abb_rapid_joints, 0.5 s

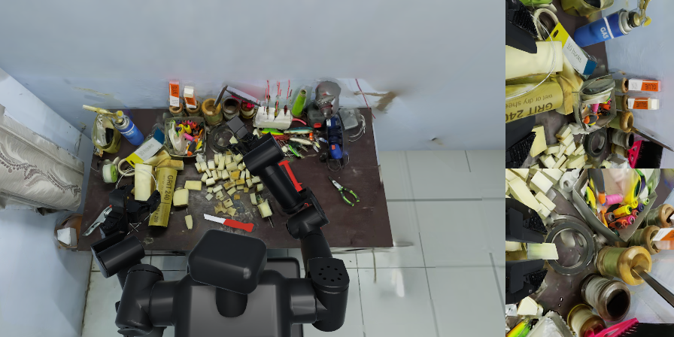R joints -44 -3 33 -93 -3 87 23, 569 18 87, 44 37 -82, 67 -74 3, 22. L joints 19 9 29 -153 -14 72 -54, 371 349 147, 79 -17 -58, -22 -98 -2, 82. Camera 75 -44 1257, 31 -1 -95, -1 -100 0
T_ROB_R: MoveAbsJ [-44.5,-2.6,33.4,-92.8,-2.6,87.3,23.2], vmax, fine, tool0;
T_ROB_R: g_MoveTo 21.7;
T_ROB_L: MoveAbsJ [18.9,8.9,29.2,-153.2,-14.2,71.9,-54.3], vmax, fine, tool0;
T_ROB_L: g_MoveTo 82.4;

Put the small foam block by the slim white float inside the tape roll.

T_ROB_R: MoveAbsJ [-44.6,-0.6,29.5,-89.7,-22.6,86.8,0.1], vmax, fine, tool0;
T_ROB_R: g_MoveTo 0.0;
